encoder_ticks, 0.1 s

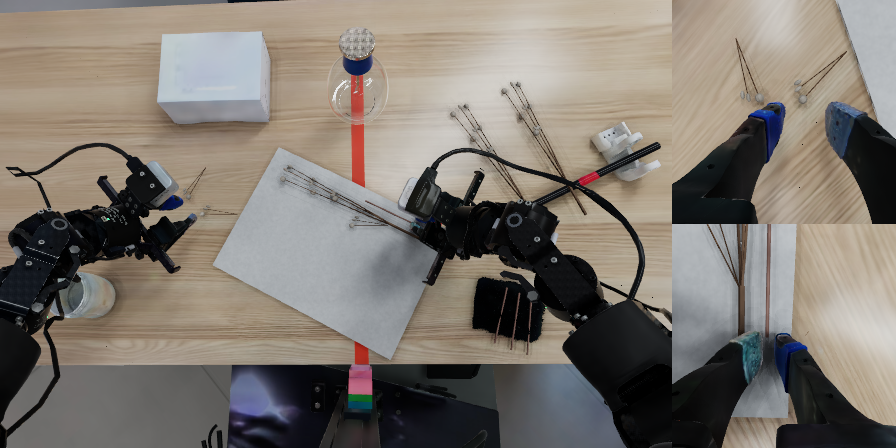R joints 20 30 -46 64 18 34 -23, 288 -88 16, 25 48 -84, 89 -46 0, 7. L joints -27 -52 54 54 -33 -40 4, 305 251 49, 38 -44 -82, -75 -66 0, 27. Camera 146 -4 701, 20 5 -98, -1 -100 -6
2277,2393,1526,2781,2250,2432,1786,7,1737,1461,2666,2665,1672,1591,2092,27

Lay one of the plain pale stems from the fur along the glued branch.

2241,2450,1563,2882,2308,2418,1747,8,1737,1461,2666,2665,1672,1591,2092,28
